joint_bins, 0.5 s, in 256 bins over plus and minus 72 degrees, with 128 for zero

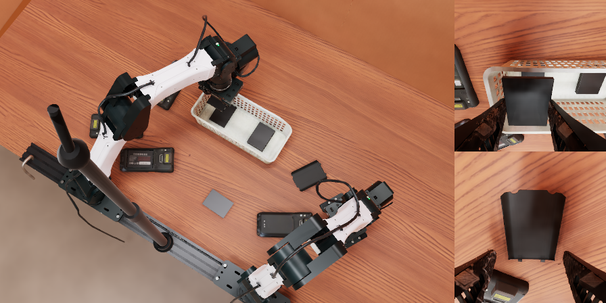R joints -22 104 58 -45 -1 7, 274 -362 29, 0 1 -100, -50 -86 -1, 78. L joints -23 126 111 -73 0 -21, 402 86 110, 3 -1 -100, -3 -100 1, 52. Camera -54 -205 1394, 24 15 -96, 52 -85 0

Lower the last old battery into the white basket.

128 128 128 128 128 128 208 126 131 120 140 128 126 120
